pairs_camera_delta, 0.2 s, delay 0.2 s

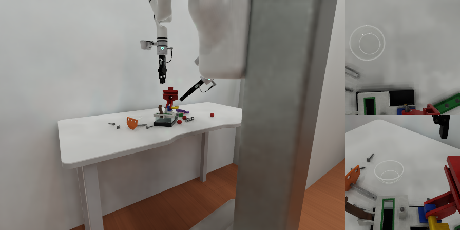R 57 -92 958, -72 60 34, 25 -23 94, 37. L -54 -189 993, 0 96 27, 26 -26 93, 28. Camera 273, 0 -97 -24

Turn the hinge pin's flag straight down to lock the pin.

R: position x=-20 y=+14 z=+8 rotation rx=+0.5 ry=-0.5 rz=+1.0 grip=-1 | L: position x=+0 y=+0 z=+0 rotation rx=+0.0 ry=+0.0 rz=+0.1 grip=-1
